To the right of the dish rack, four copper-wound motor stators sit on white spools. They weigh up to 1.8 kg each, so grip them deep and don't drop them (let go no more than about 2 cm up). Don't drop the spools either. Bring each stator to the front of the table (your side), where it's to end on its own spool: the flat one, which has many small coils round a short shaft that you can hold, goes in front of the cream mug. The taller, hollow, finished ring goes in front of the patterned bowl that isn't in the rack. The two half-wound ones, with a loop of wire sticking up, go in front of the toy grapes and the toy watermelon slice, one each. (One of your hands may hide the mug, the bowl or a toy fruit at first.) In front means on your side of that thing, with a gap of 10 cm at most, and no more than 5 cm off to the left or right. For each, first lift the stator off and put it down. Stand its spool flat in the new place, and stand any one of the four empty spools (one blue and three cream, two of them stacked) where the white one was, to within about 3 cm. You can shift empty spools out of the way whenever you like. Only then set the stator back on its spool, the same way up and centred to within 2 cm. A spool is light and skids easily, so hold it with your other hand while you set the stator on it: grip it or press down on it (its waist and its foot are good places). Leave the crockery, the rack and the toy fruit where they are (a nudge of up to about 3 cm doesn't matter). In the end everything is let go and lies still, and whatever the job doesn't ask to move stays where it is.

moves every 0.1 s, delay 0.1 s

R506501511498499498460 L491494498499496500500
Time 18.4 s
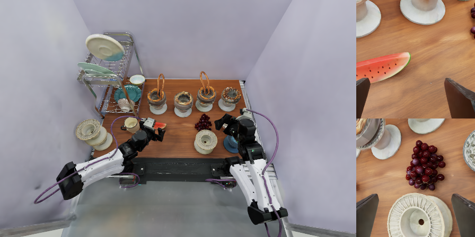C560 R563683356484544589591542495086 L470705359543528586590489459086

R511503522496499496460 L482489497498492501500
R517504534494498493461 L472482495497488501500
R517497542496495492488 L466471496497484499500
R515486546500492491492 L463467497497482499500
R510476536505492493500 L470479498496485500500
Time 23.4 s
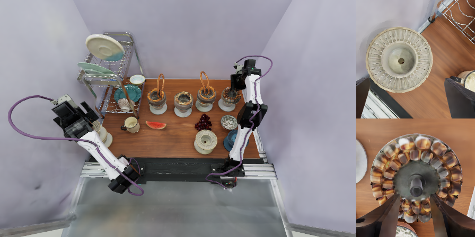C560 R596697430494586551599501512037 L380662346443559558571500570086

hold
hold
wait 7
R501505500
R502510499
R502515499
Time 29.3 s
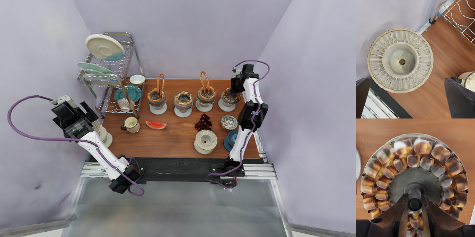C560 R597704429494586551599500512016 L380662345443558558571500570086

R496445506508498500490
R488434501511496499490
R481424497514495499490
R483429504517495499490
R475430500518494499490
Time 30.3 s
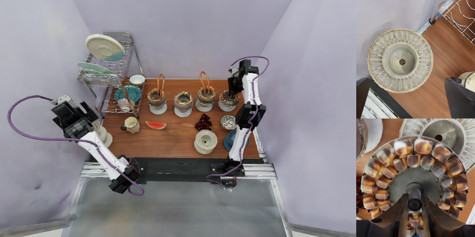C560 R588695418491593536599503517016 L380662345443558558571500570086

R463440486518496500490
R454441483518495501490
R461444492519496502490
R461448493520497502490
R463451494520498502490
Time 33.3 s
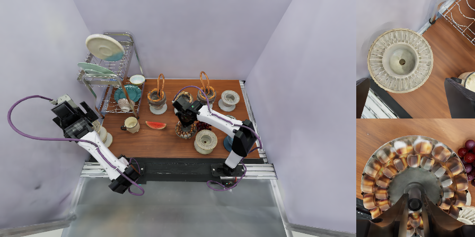C560 R510706362484593533586496552016 L380662345443558558571500570086

R477497509518499515490
R479496510518498516490
R479498511518498517490
R480503512516497516490
R479507513515497515490
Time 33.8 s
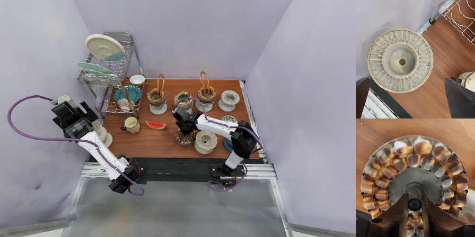C560 R512720356484593533584495555016 L380662345443558558571500570086

R476501516515497515490
R473501519514496515490
R470503521513496515490
R473507519512496513490
R478511515510497511490
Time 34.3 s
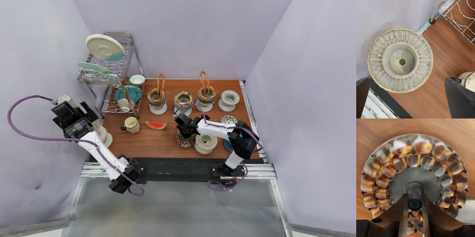C560 R512727355480591535583497556016 L380662345443558558571500570086

R482508512508498508490
R485508511507498507490
R487508509506499506490
R488508509506499505490
R488508509506499505522
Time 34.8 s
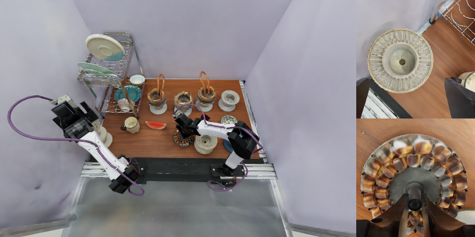C560 R510728357475589538582499557016 L380662345443558558571500570086

R488508509506499505522
R489507508505499505520
R494507504503499502500
R497505501
R501506499
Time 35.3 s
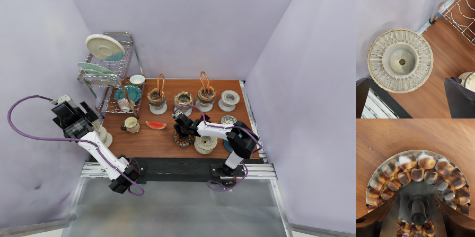C560 R506729360469585543582500558036 L380662345443558558571500570086

R503506497
R504503496498500497500
R505500495497500497500
R505500495497500497500
R505500495497500498500
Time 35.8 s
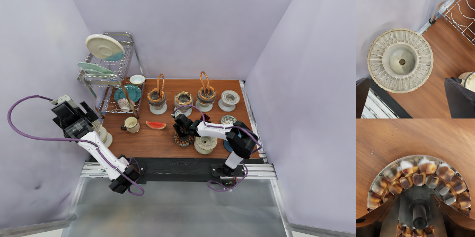C560 R505728361468584544581500558036 L380662345443558558571500570086

R505491495497500498500
R505483495497500498500
R505475495497500498500
R504467496498500498500
R500468498
R497469501
R496473502502500504500
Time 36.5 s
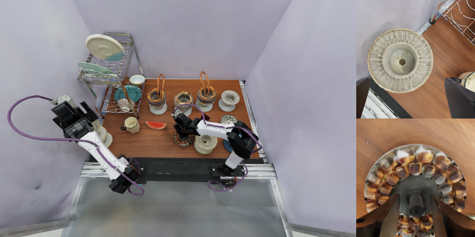C560 R508727359473587541581498558036 L380662345443558558571500570086

R496475502502500504500
R494475503502500504500
R493475504502500505500
R493477504503500505500
R495485502502500504500
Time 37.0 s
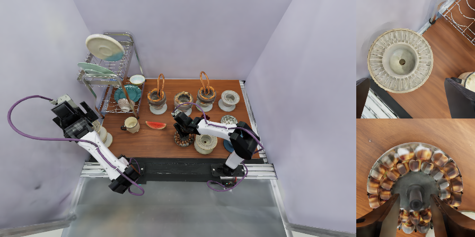C560 R507723359472587541581498558036 L380662345443558558571500570086

R499495500
R500502499
R500504499
R499503500
R499503500
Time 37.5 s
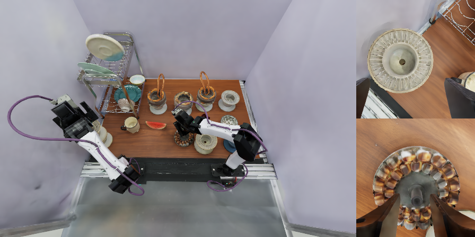C560 R507720359470585543581499558036 L380662345443558558571500570086

R499503500
R499503500
R499502501
R499502501
R499502501
R500502501
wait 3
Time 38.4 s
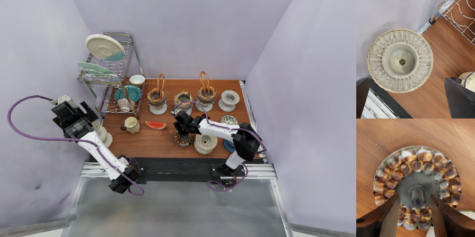C560 R507720359470586542581499559036 L380662345443558558571500570086

R507494507500502501522
R515489514501504501522
R526485522501506502516
R535481527502507502500
R539477527503506502500
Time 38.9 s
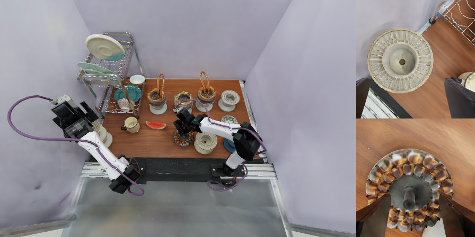C560 R510720363471586543584500555058 L380662345443558558571500570086

R539477524503504502500
R540481522503503501500
R541484521502503500500
R531488514
R531489513502501500500
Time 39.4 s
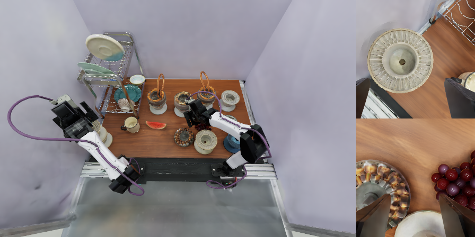C560 R524714375474583549589501546058 L380662345443558558571500570086

R532489515502501501500
R538487520503502501500
R532488516503502501500
R530488516503501501500
R530486517504500501500
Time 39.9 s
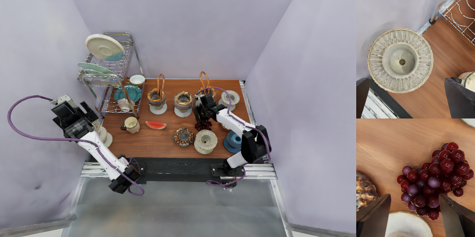C560 R538713382478583551592500540058 L380662345443558558571500570086

R535485521504501502500
R530486518504501501500
R529488518504501501500
R528490518503500501500
R534491522503501501500
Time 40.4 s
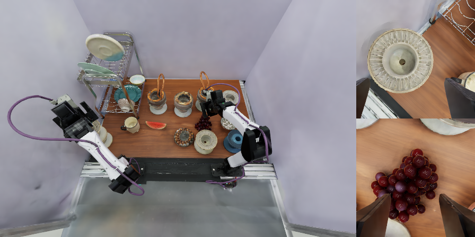C560 R549710389479581554593500536058 L380662345443558558571500570086

R529494518
R529497517502501500500
R528497518502501501500
R534495523502502501500
R529495520502502501500
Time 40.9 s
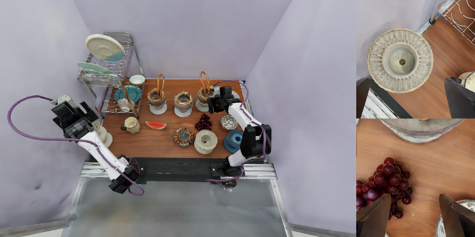C560 R561708397481580557595501531058 L380662345443558558571500570086

R529495519502501501500
R528496519502501501500
R533495523503501501500
R528497518
R529497517502501500500
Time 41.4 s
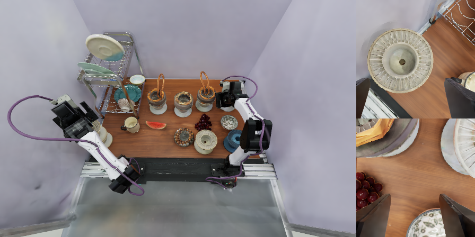C560 R574706406484578560597500525058 L380662345443558558571500570086

R528496519502501501500
R534495524503502501500
R529497517502502501500
R530501515501502501500
R529501516502502501500
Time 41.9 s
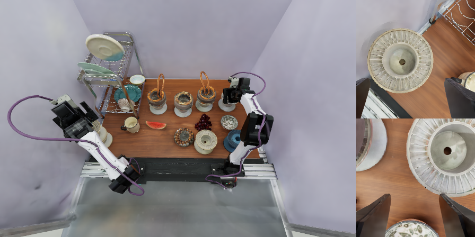C560 R587706414488576563598500519058 L380662345443558558571500570086

R534501522502502501500
R527501516
R528503516502502501500
R524504514502501501500
R524503516502501501500
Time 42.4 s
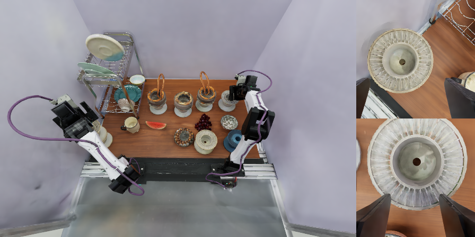C560 R598707421490575565599500514058 L380662345443558558571500570086

R523504515502501500500
R520502512502501500500
R515501509
R512499509503500500500
R511500508
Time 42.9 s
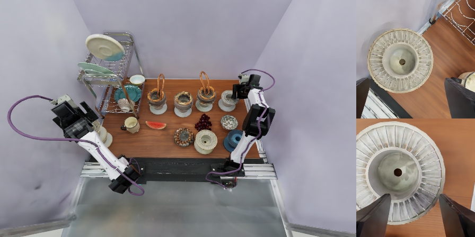C560 R605709426492575566599500512058 L380662345443558558571500570086

R511500507
R511500507503500500500
R511500507
R510499507
R508499506
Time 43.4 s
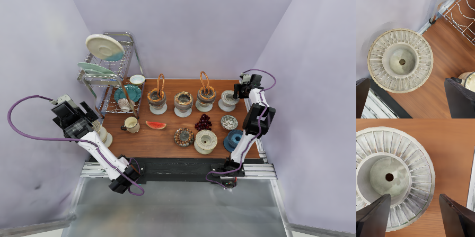C560 R608710428493575566599500510058 L380662345443558558571500570086

R506498505
R504498503
R503497502
R503497502
R503497502
R503497502
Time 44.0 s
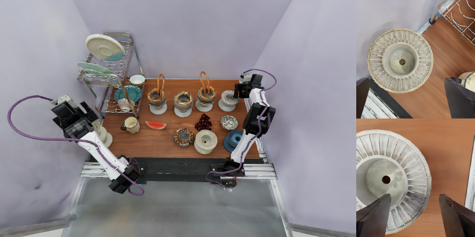C560 R609710428493574567599500511058 L380662345443558558571500570086

R503498502
R501498502
hold
hold
hold
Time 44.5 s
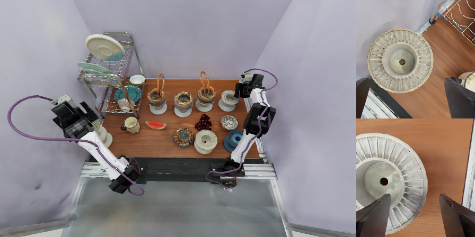C560 R610709429492573568599500511058 L380662345443558558571500570086

R499502499
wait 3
R499507502
R498514506
R498520508
R499522507
R498520506
R497515504
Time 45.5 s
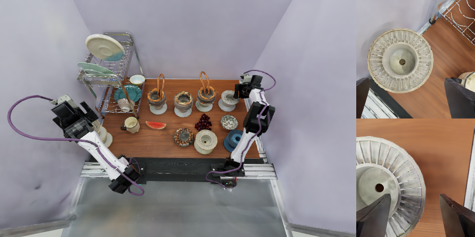C560 R611714431492573568599500511058 L380662345443558558571500570086

R497513503
R496514502
R495516501
R494518500
R494517499
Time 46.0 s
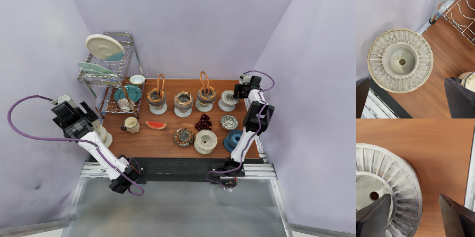C560 R612716434493572569599499511058 L380662345443558558571500570086

R494514498497501501500
R494512496497501501500
R493512496497501501500
R493510496497501501500
R494510496497501501500
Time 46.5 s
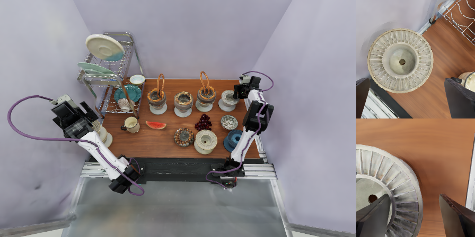C560 R612718434493572569599499511058 L380662345443558558571500570086

R494510495497502501500
R496509495498502501500
R498506496
hold
R502496502
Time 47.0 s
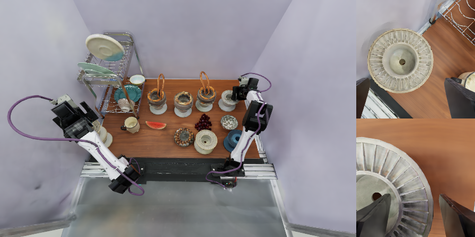C560 R610721433492574567599501510058 L380662345443558558571500570086

R501496501
R501496501
R501497501
R501497501
R500497501
R500497501
R501497501
R500497500
R500497501500499500460
R500497501500499500460
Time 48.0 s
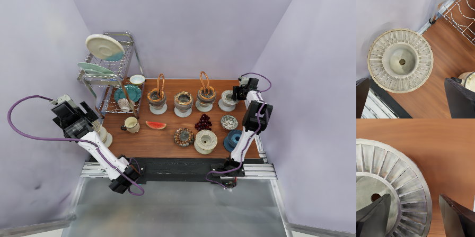C560 R610721433493573568600501510053 L380662345443558558571500570086

R501497500500499499460
R501499499499499499462
R501499499499499499462
R501499499499499499462
R501489499
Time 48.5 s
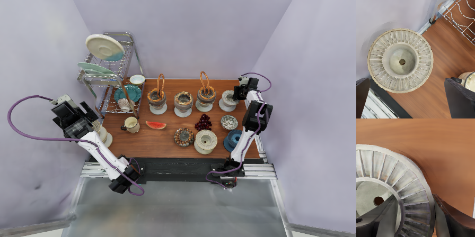C560 R610721433493573568600501510040 L380662345443558558571500570086

R501479500
R500460500
R500445500502499500490
R497431492501497500490
R493422482500495500490
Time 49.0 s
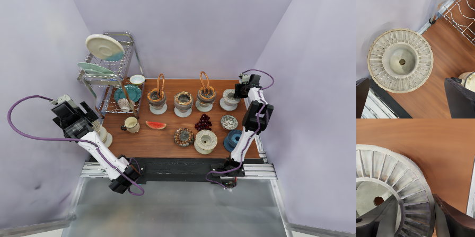C560 R610714433492576565599500511040 L380662345443558558571500570086

R487422466499493500490
R481424454499491501490
R476439449499490501490
R473454450500490502490
R472466454500490502490
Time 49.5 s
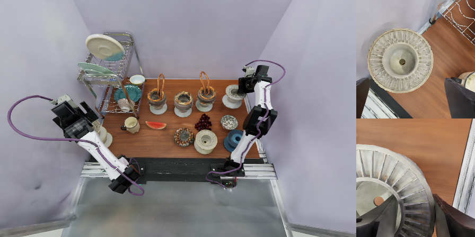C560 R606691422489578562598498519040 L380662345443558558571500570086

R478482464499492503490
R473489467498492504490
R467492469499492504490
R460492465499492504490
R464489472501493503490
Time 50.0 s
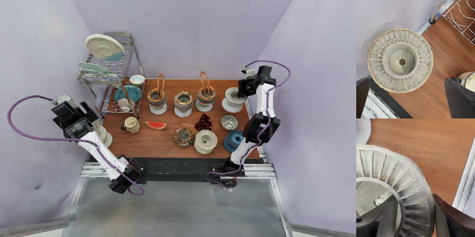C560 R600685409485579559596498527040 L380662345443558558571500570086

R462485475503494503490
R461487477503495503490
R456492475502495504490
R464493481502497504490
R465494482502499503490
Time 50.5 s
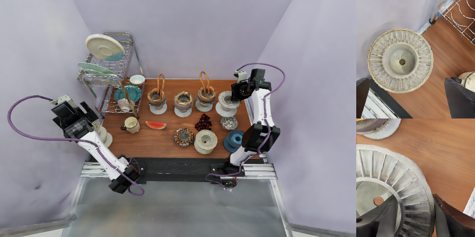C560 R585681400479579558593498536040 L380662345443558558571500570086

R464496483502500503490
R458499481502500503490
R465497487503501503490
R467496490504502503490
R467497492504503503490
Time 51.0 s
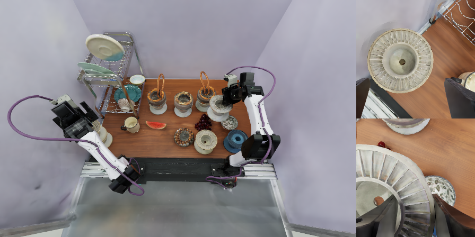C560 R571680392475579557591499541040 L380662345443558558571500570086

R460501489504502503490
R466501491503502504490
R467500492504503504490
R467500493505504504490
R460504491505503503490
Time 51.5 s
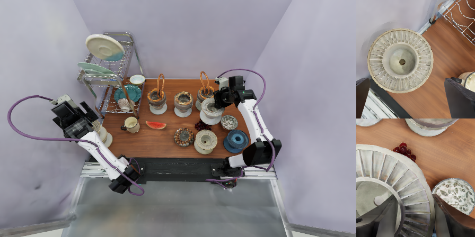C560 R559681387473578556590499544040 L380662345443558558571500570086

R466502493504503504490
R467502495505504504490
R468503496505505504490
R460505492505504504490
R467503494505503504490
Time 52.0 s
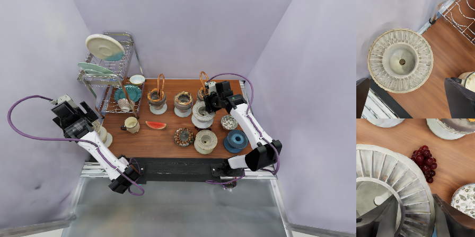C560 R544684381472578556588498547040 L380662345443558558571500570086

R467502495505504505490
R467502496505505505490
R460503493505504505490
R466502495505504505490
R467505496504504505490
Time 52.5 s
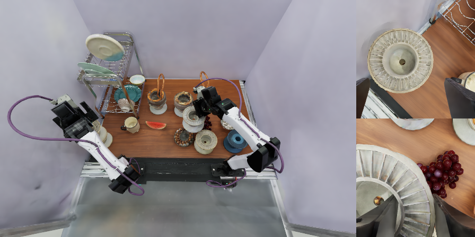C560 R530686375469577556586498551040 L380662345443558558571500570086

R466508497503505504490
R459511494502504503490
R464512496502504503490
R464511497502504504490
R464507498503505505490
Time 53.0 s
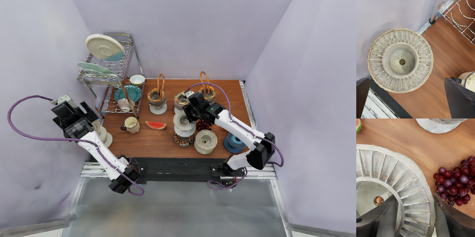C560 R517689370467577555584498554040 L380662345443558558571500570086

R457507495503504505490
R463505497503504505490
R461503497503504505490
R459498499505504506490
R452497497505503507490
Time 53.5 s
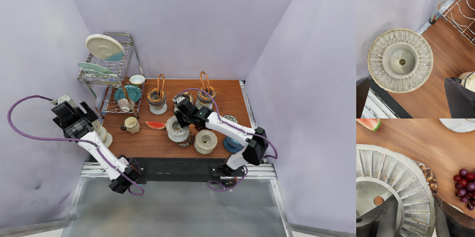C560 R506695365468578553583496556040 L380662345443558558571500570086

R459497499505503507490
R460499498504503507490
R459499498504504507490
R452500495505503507490
R458499496504503508490
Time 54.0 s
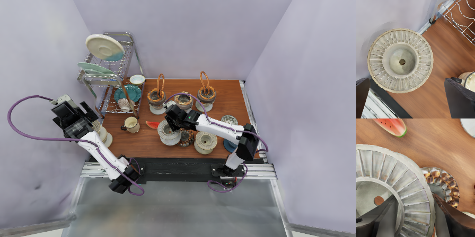C560 R493698360466578553581496559040 L380662345443558558571500570086

R459501496504503508490
R459501497504503508490
R451502496505503508490
R457500497504502508490
R457502496504502507490
